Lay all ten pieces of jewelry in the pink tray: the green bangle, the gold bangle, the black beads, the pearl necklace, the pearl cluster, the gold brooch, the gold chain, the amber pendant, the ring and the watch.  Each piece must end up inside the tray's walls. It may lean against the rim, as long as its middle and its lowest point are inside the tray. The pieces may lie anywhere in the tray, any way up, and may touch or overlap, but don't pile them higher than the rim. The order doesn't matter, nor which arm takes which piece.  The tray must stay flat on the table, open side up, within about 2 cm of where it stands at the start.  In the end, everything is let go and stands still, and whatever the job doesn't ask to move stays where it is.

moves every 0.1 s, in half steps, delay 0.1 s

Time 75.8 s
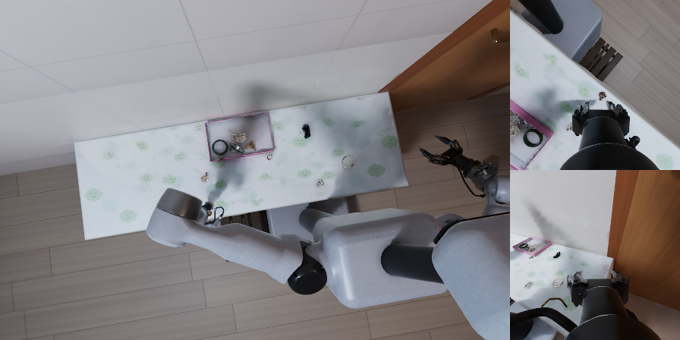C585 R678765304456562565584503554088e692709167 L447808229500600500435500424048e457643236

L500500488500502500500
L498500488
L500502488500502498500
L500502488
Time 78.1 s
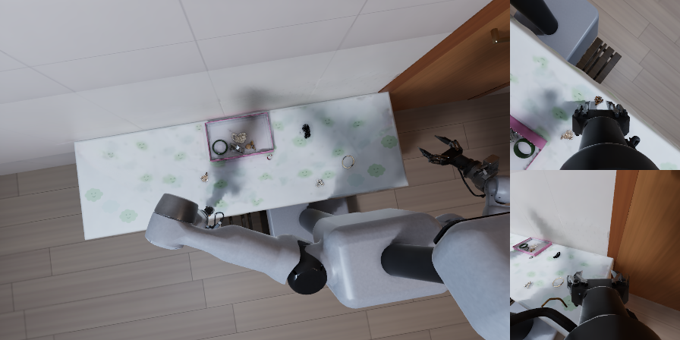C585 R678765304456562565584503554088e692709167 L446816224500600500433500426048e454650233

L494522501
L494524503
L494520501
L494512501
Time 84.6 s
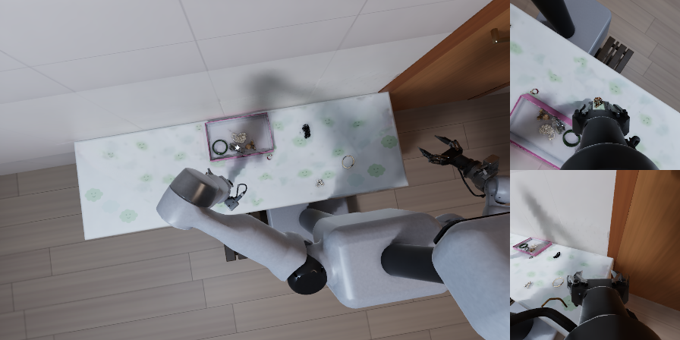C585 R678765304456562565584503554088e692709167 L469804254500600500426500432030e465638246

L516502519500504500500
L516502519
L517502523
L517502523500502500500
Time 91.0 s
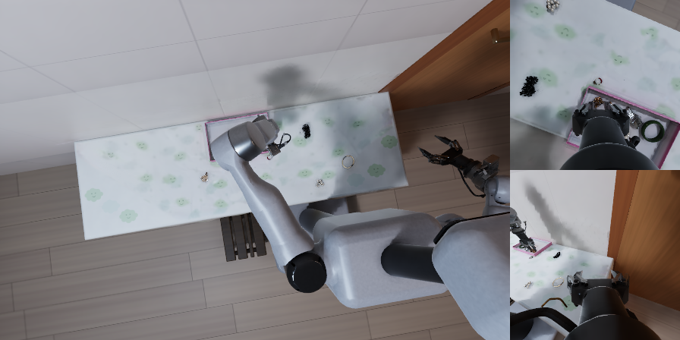C585 R678765304456562565584503554088e692709167 L512818307500600499415500447030e489659278

L499510504
L499510506502502500514
L499510506502502500512
L498506502500500500508
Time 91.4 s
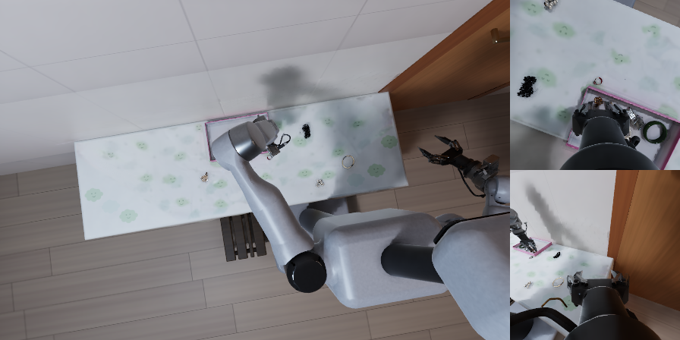C585 R678765304456562565584503554088e692709167 L512820308500600500415500448036e489661279

hold
hold
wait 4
L500488500500500500505
L500476500500500500505
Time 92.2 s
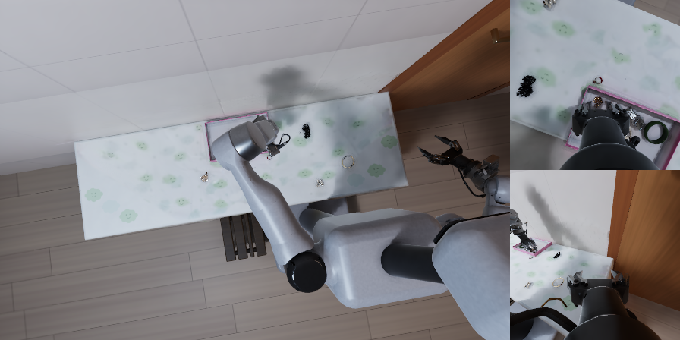C585 R678765304456562565584503554088e692709167 L511820308500600500415500448041e489661279

L500468502
L500468500
L500468498
L500480498
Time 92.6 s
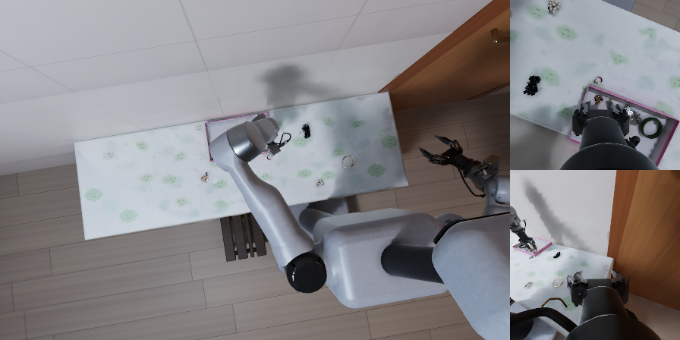C585 R678765304456562565584503554088e692709167 L512815308500600500415500448045e488657277

L508484500
L517484503500502500500
L524480510
L526480509500504500500
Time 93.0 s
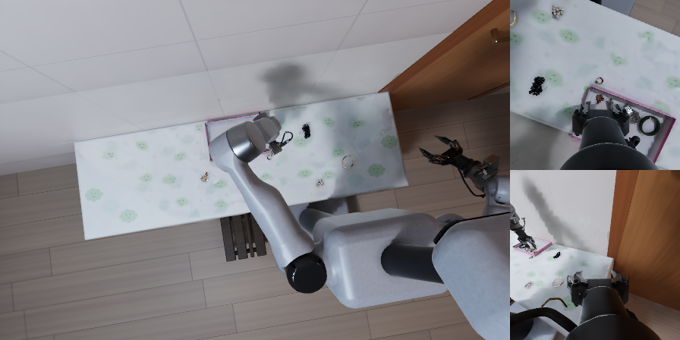C585 R678765304456562565584503554088e692709167 L513811309500600500415500448045e489654277

L524480508500506500500
L524480508e500492498
L524480508e497494496
L517486505502502500500
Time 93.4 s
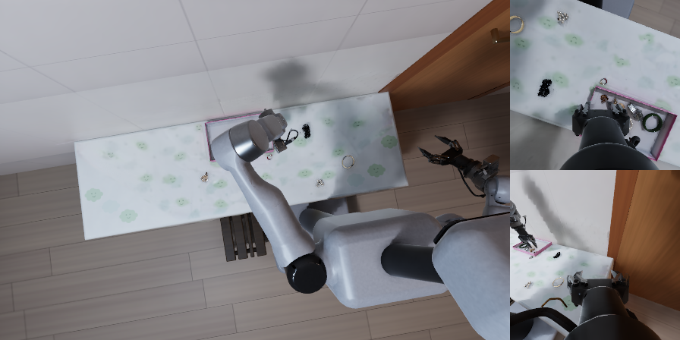C585 R678765304456562565584503554088e692709167 L518808310500600499413500450045e490652278

L520494506
L524498508500504500500
L531500510
L529502511500504500500
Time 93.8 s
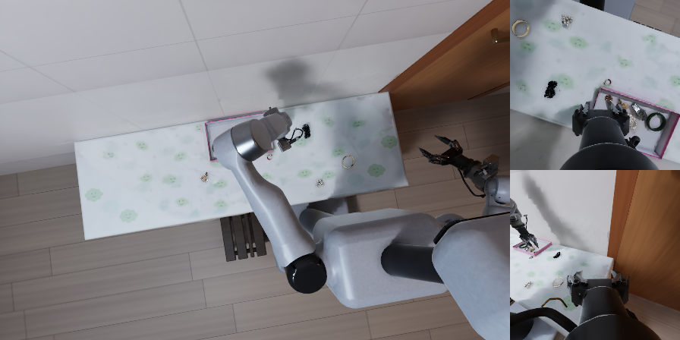C585 R678765304456562565584503554088e692709167 L522806312500600500412500452045e491652278

L529502511e499516504
L527500511e496518503
L529502513502502500500
L527502513
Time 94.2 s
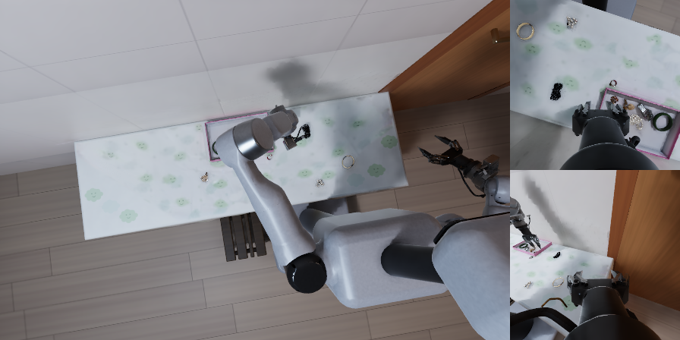C585 R678765304456562565584503554088e692709167 L528807313500600500411500454045e493655279

L518500507
L516500507500502500500e494516499
L520502510e494520501
L531502512500502498500
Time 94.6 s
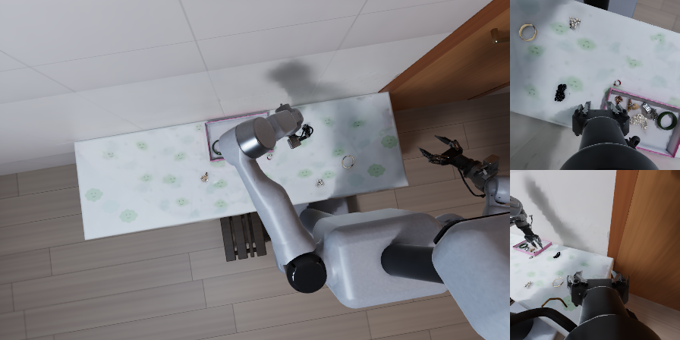C585 R678765304456562565584503554088e692709167 L532807315499600500411499455045e494656281

L529502513
L529502511500504500500
L527502511e499522504
L529502511500504500500e494526501
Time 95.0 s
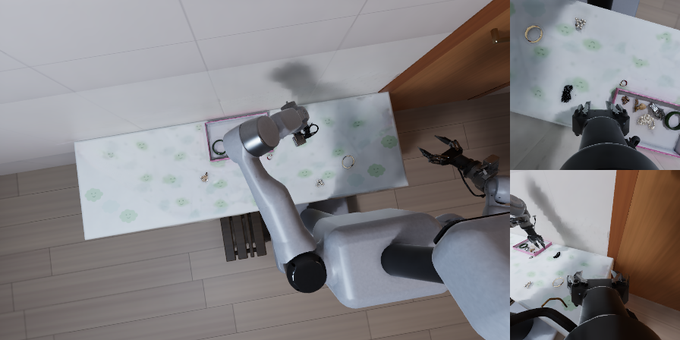C585 R678765304456562565584503554088e692709167 L538807317500600500410499457045e496659282

L531502510
L520500506
L518500507502502500500
L520502510e498520502
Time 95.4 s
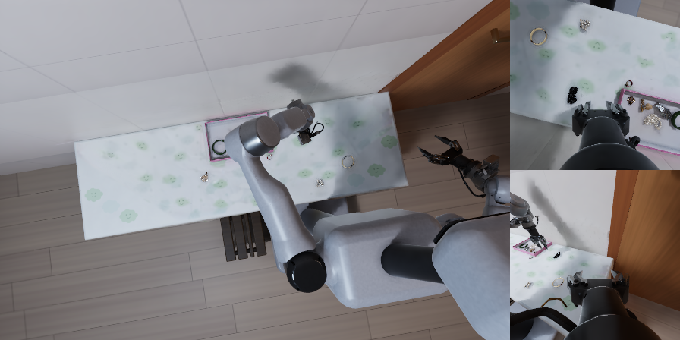C585 R678765304456562565584503554088e692709167 L543807319500600500409500459045e497663283

L529502511500504500500e500528502
L531502510
L529502513
L529502511500504500500
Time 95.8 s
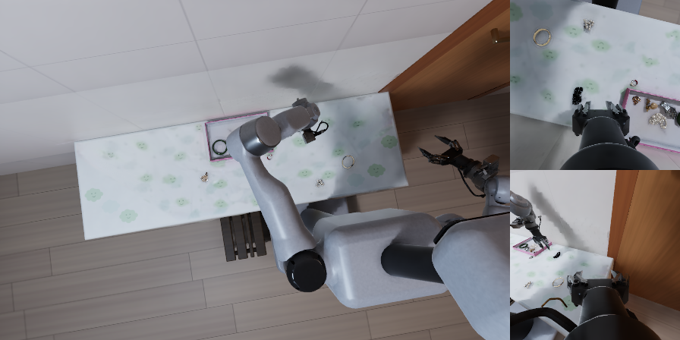C585 R678765304456562565584503554088e692709167 L548808321500600500408500460045e498666284

L527502511e503526504
L527500511e498530500
L520502506
L516500509502502500500
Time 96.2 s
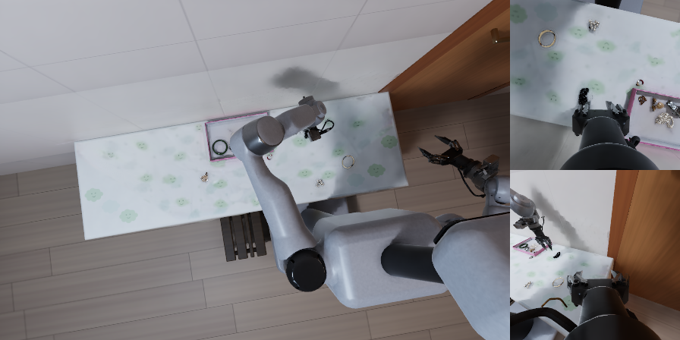C585 R678765304456562565584503554088e692709167 L553808322500600500408500462045e499670285

L518502509
L522502508500504500500e502522502
L518502507e498524498
L516502507
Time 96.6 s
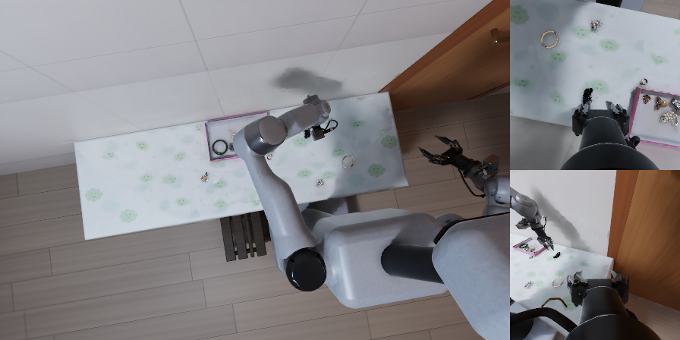C585 R678765304456562565584503554088e692709167 L557808324500600500407500464045e501673285

L514500508
L513500506
L513500504
L511500504500502500500e498516498
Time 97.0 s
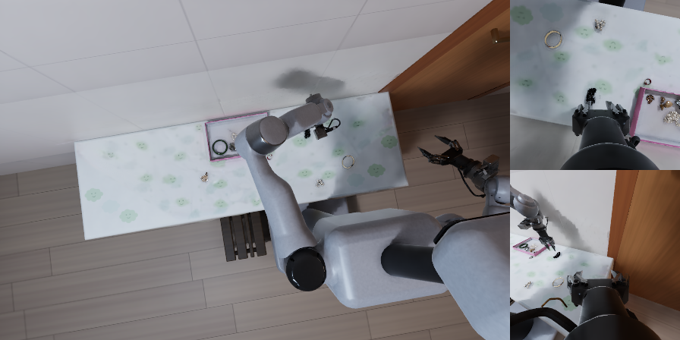C585 R678765304456562565584503554088e692709167 L560808325500600500407500464045e502675286

L509500504e495518497
L509502502
L507502505
L509500504
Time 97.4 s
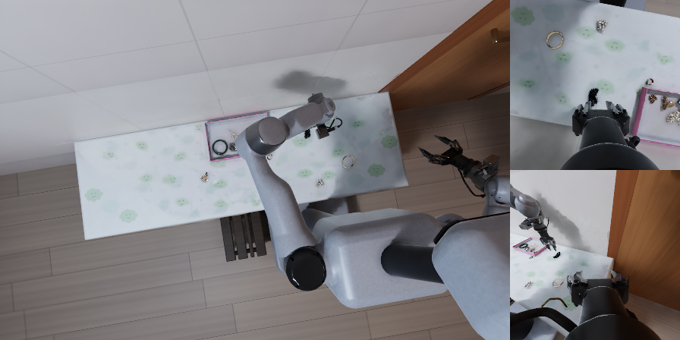C585 R678765304456562565584503554088e692709167 L562809325500600500406500465045e502677286

L511500504500502500500
L509500504
L509500504
L509500504e500514498
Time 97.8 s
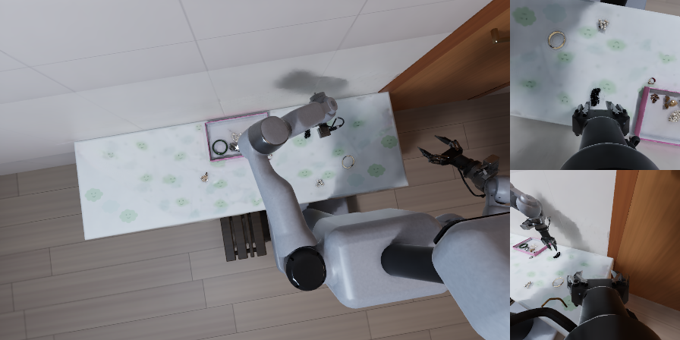C585 R678765304456562565584503554088e692709167 L563809326500600500406500465045e504678286

L511502502500502500500e500516498
L509502502
hold
hold
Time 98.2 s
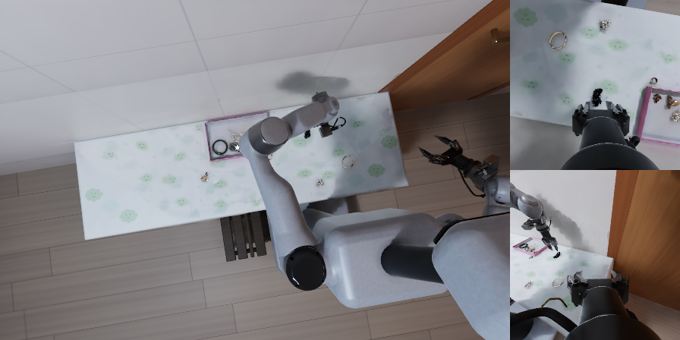C585 R678765304456562565584503554088e692709167 L565809327500600500406500466045e504680286

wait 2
L506510497
L511520494500504500500
L511524492
L503526495
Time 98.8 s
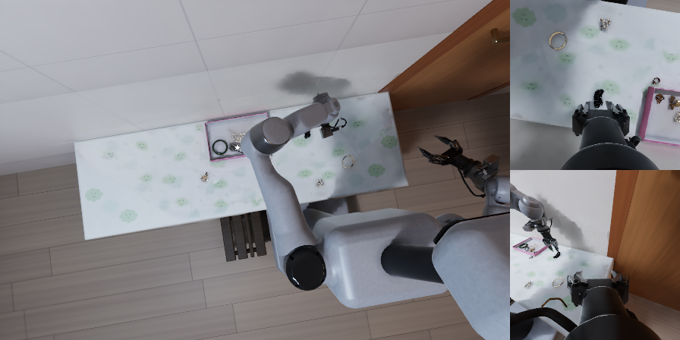C585 R678765304456562565584503554088e692709167 L567811326500600500405500468045e506681286

L500528498
L500532500
L500524500
L498522500
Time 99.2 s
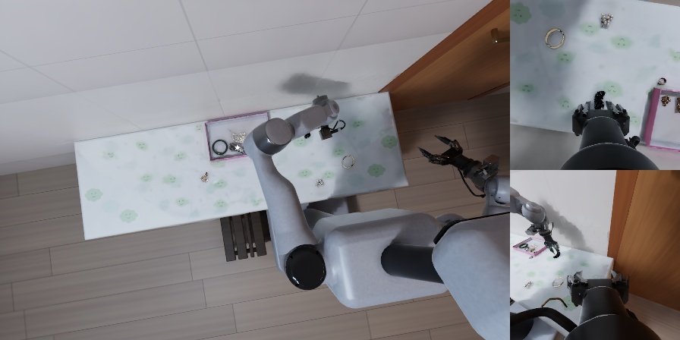C585 R678765304456562565584503554088e692709167 L567816326500600500405500468045e507685287

L498524500
L498522498
L498514498
L498506500502500500495
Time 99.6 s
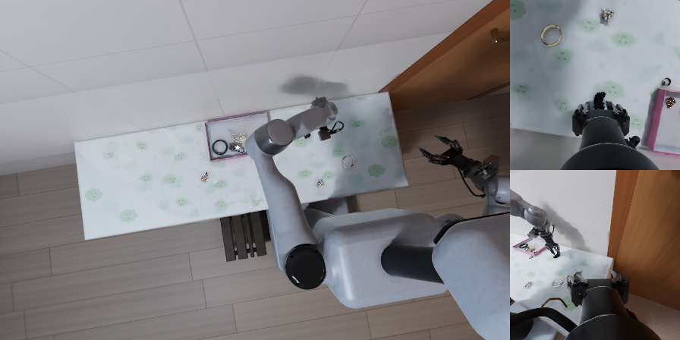C585 R678765304456562565584503554088e692709167 L567820326500600500405500468045e508687287

L500502500502500500495
L500502498500500500492
L500502498500500500492
L500502498500500500492
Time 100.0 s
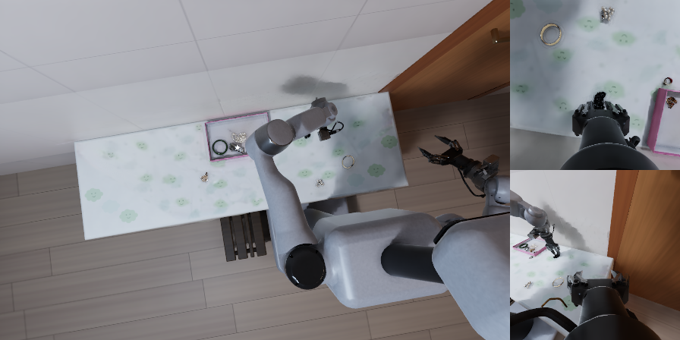C585 R678765304456562565584503554088e692709167 L567820326500600500405500468038e508687286

L500500500500500500492
L500500500500500500492
L500500500500500500492
L500500500500500500492
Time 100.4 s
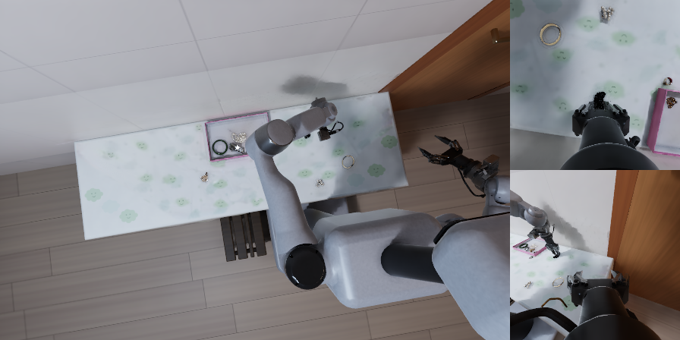C585 R678765304456562565584503554088e692709167 L567821326500600500405500468028e508687286

L500500500500500500492
L500500500500500500492
L500500500500500500495
L500500500500500500495
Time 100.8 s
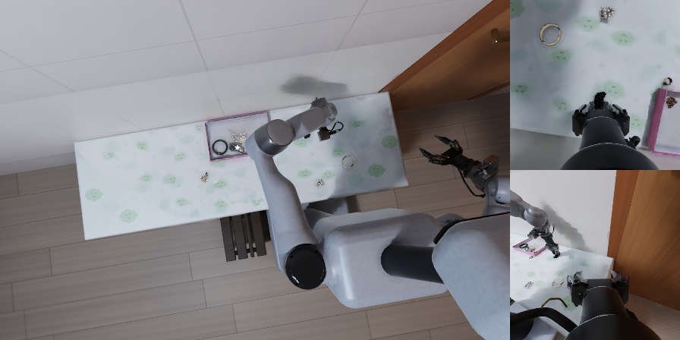C585 R678765304456562565584503554088e692709167 L567821326500600500405500468026e508687286

L500490500500500500506
L500482500
L498472502
L499468504
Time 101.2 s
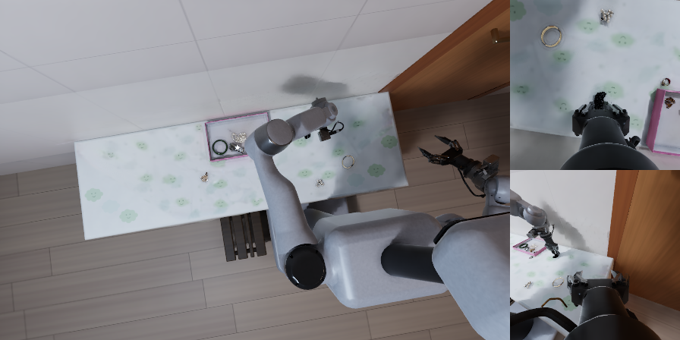C585 R678765304456562565584503554088e692709167 L567819325500600500405500468026e508686287

L501466504
L500476502
L500476502
L500472502
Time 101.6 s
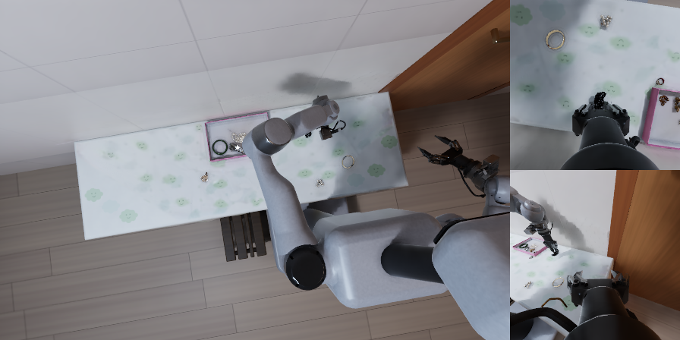C585 R678765304456562565584503554088e692709167 L567814325500600500405500468026e506683287

L501466504
L501466504
L498478502
L501490504
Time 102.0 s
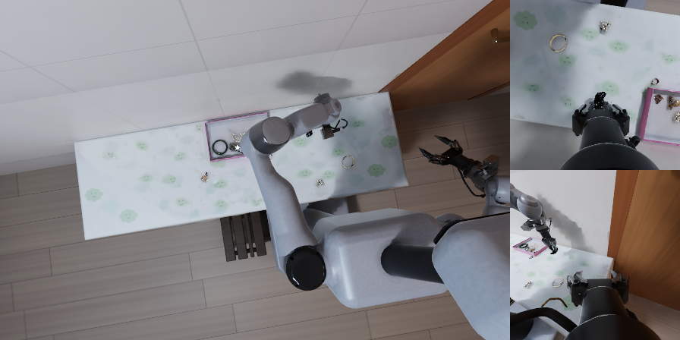C585 R678765304456562565584503554088e692709167 L567809325500600500405500468026e505679286

hold
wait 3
L488494500
L476492501500496500500
L469492500500494500500
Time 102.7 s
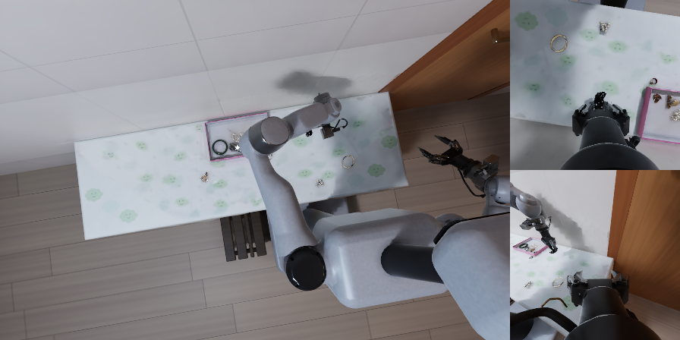C585 R678765304456562565584503554088e692709167 L566807326500600500405500467026e504678286

L471494498500494500500
L475494497
L473496497500496500500
L473496497500496500500
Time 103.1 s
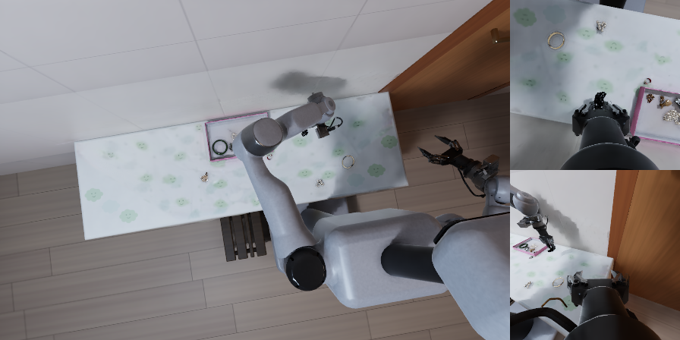C585 R678765304456562565584503554088e692709167 L560806326500600500407500464026e499677284

L469498496500494500500
L471498498
L469498498500494500500
L471496498
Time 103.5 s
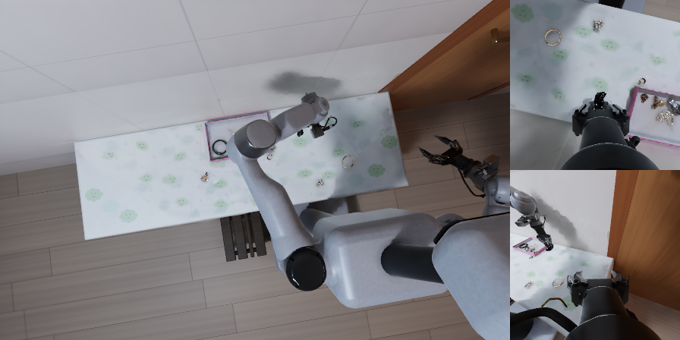C585 R678765304456562565584503554088e692709167 L554805325500600500408500461026e495676283

L471496496500496500500
L477498496
L475500497500496500500
L473500497500494500500
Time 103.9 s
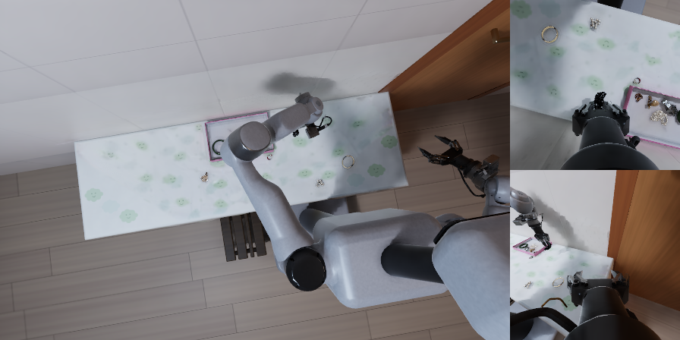C585 R678765304456562565584503554088e692709167 L549805325500600500409500458026e491675281

L469500498
L471500498500496500500
L469500498500494500500
L469500498
